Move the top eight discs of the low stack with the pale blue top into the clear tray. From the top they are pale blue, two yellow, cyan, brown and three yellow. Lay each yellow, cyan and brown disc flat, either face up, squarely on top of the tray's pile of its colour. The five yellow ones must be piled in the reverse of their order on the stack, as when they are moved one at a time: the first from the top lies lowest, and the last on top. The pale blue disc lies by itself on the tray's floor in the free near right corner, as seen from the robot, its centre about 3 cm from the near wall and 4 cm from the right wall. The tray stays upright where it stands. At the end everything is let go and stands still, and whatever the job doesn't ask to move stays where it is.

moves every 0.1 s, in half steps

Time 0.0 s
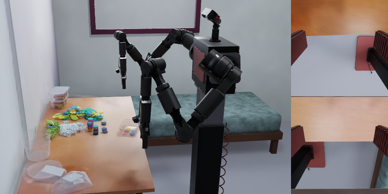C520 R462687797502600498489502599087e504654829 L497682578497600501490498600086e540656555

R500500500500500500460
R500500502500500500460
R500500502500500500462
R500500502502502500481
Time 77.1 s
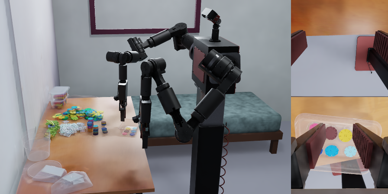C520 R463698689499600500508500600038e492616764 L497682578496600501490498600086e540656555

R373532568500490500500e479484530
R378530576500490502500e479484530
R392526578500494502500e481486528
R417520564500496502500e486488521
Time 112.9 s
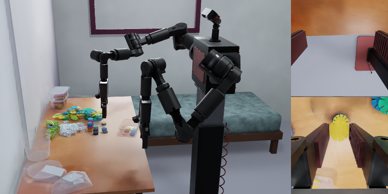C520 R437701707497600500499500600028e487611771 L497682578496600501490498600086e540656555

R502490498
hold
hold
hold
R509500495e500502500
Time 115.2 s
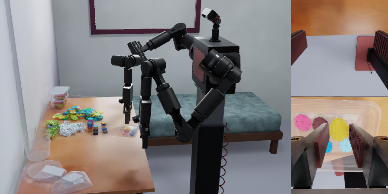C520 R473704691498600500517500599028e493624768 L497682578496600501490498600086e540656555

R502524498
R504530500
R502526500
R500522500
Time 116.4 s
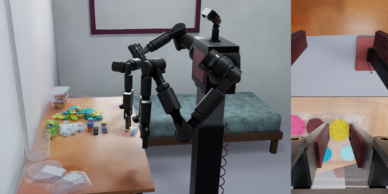C520 R474712691498600501517500598028e494627768 L497682578496600501490498600086e540656555

R500500500500498500514
R500500500500500500510
R500500500500500500507
hold
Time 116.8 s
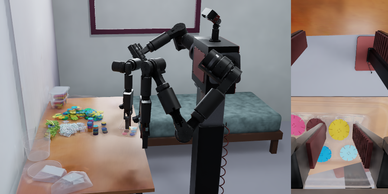C520 R474712691498600501517500599038e494627768 L497682578496600501490498600086e540656555

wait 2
R500492498
R500482500
R498474500
R498472500
R498472500
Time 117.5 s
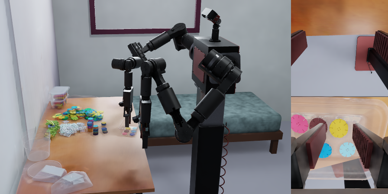C520 R473708691497600501516499599038e493625768 L497682578496600501490498600086e540656555

R498470500
R498470500
R498474500
R496476502
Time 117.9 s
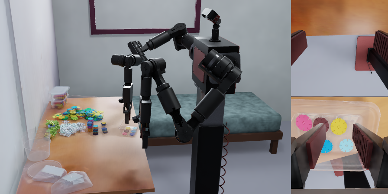C520 R473702691497600501516499599038e492623768 L497682578496600501490498600086e540656555

R494474503
R492472503
R492470503
R492472503
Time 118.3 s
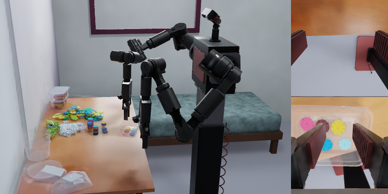C520 R471697692497600501517500599038e491620768 L497682578496600501490498600086e540656555

R492474503
R496484502
R498496500
hold
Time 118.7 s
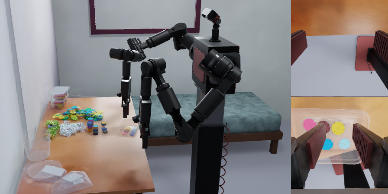C520 R471694692497600501517500599038e491618768 L497682578496600501490498600086e540656555

hold
R492502503e498500504
R469510505498496500500e495498506
R443520510498492500500e495492506
R419530522500492500500e493488505
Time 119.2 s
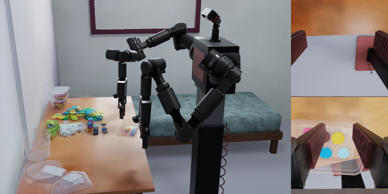C520 R463697693498600500511501599038e490617769 L497682578496600501490498600086e540656555

R404536533500490498500e494484503
R399536544500490500500e493482505
R400536552500492500500e491484507
R412534554502492500500e494484503
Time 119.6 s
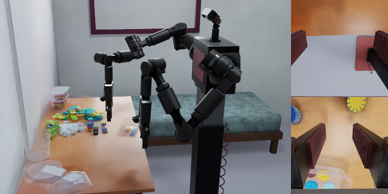C520 R443704702498600499501501600038e488614770 L497682578496600501490498600086e540656555

R433526548502494502500e496488504
R461514530e495494508
R485506513e498498504
R498502504
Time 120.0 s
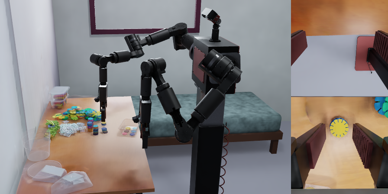C520 R435707708497600500500500600038e488613770 L497682578496600501490498600086e540656555

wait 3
R500504500
R500508500
R500508500
R500508500
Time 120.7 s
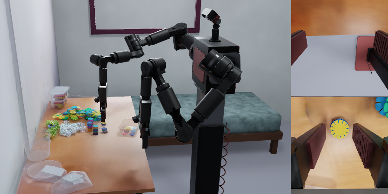C520 R435708707497600500500500600038e488613770 L497682578496600501490498600086e540656555

R500508500
R500506500
R500506500
R500506500
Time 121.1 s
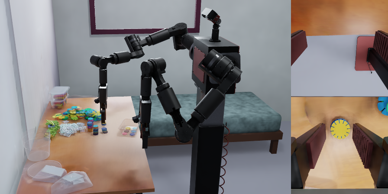C520 R435709707497600500500500600038e488614770 L497682578496600501490498600086e540656555

R500504500
R500504500
R500506500
R502506502
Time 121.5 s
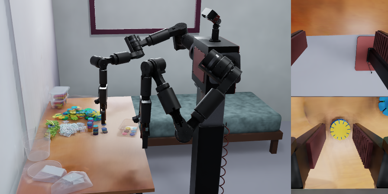C520 R435710707497600500500500600038e488614770 L497682578496600501490498600086e540656555

R500506500
R500506500
R500506502
R500506500
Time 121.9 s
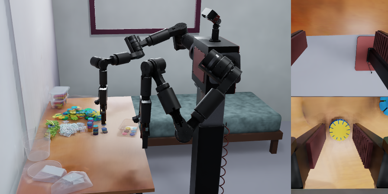C520 R435711707497600500500500600038e488614769 L497682578496600501490498600086e540656555

R500504500
hold
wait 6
R500500500500500500495
R500500500500500500495
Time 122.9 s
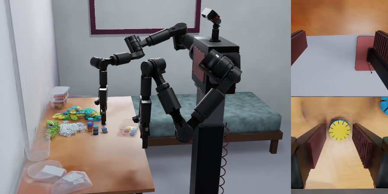C520 R435712707497600500500500600035e489614769 L497682578496600501490498600086e540656555

R500500500500500500495
R500502500500500500495
R500500500500500500495
R500500500500500500495
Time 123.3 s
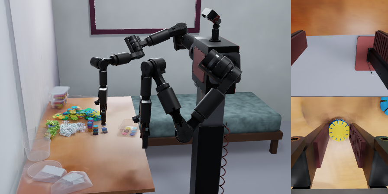C520 R435712707497600500500500600028e489614769 L497682578496600501490498600086e540656555

R500500500500500500495
R500500500500500500495
R500500500500500500495
R500500500500500500509
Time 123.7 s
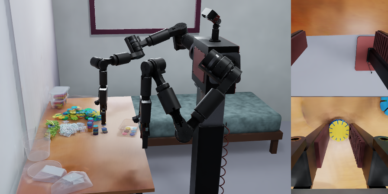C520 R435712707497600500500500600028e489614769 L497682578496600501490498600086e540656555

hold
hold
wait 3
R500490500
R500482500
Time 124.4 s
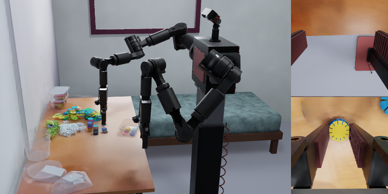C520 R435711707497600500499500600028e488614769 L497682578496600501490498600086e540656555

R502476498
R500472498
R500470498
R500478498
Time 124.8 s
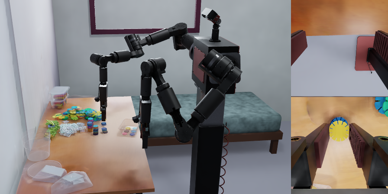C520 R436706707497600500499500600028e488613770 L497682578496600501490498600086e540656555

R502478498
R506474497
R506472497
R504476496
